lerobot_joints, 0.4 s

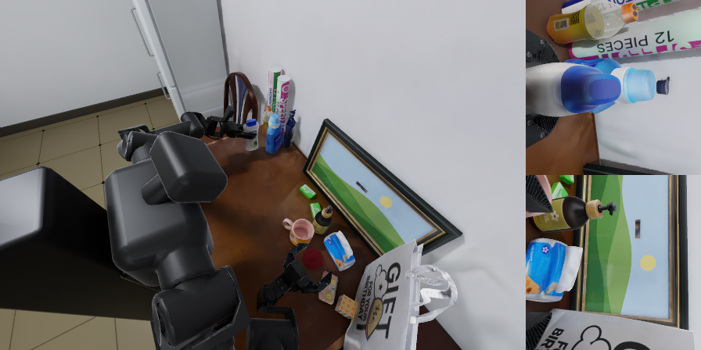R joints 22 -78 38 -138 -43 -19 -54, 373 -233 189, 95 11 -28, 12 -99 -1, 108. L joints 32 51 28 -106 48 21 -17, 465 496 161, 89 -16 -43, -18 -98 -1, 48. Camera 89 -313 949, 29 53 -80, 88 -47 0
{"right_j1.pos": 22.4, "right_j2.pos": -77.7, "right_j3.pos": 37.8, "right_j4.pos": -137.8, "right_j5.pos": -43.1, "right_j6.pos": -19.2, "right_j7.pos": -53.6, "right_grip.pos": 100, "left_j1.pos": 31.5, "left_j2.pos": 50.6, "left_j3.pos": 28.4, "left_j4.pos": -106.0, "left_j5.pos": 48.2, "left_j6.pos": 20.7, "left_j7.pos": -16.7, "left_grip.pos": 44}

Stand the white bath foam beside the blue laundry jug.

{"right_j1.pos": 22.4, "right_j2.pos": -77.7, "right_j3.pos": 37.8, "right_j4.pos": -137.8, "right_j5.pos": -43.1, "right_j6.pos": -19.2, "right_j7.pos": -53.6, "right_grip.pos": 100, "left_j1.pos": 20.1, "left_j2.pos": 49.4, "left_j3.pos": 23.1, "left_j4.pos": -99.7, "left_j5.pos": 48.4, "left_j6.pos": 24.0, "left_j7.pos": -9.7, "left_grip.pos": 4}
